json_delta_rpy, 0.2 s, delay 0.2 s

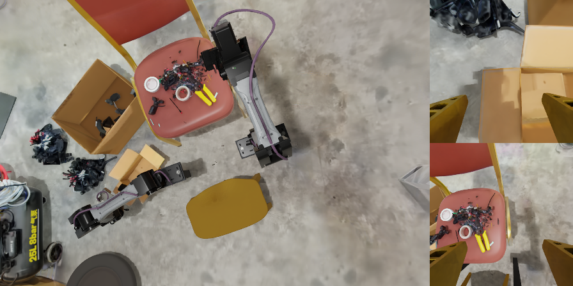R 305 -208 734, 57 9 -82, 0 -99 -11, 93. L 25 597 150, 55 25 -80, 54 -83 11, 94. Camera -76 -195 1659, 11 12 -99, -34 -93 -16

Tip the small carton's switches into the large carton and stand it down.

{"right": {"grip": 1.00}, "left": {"position": {"x": -0.1, "y": -0.2, "z": -0.8}, "grip": 1.00}}
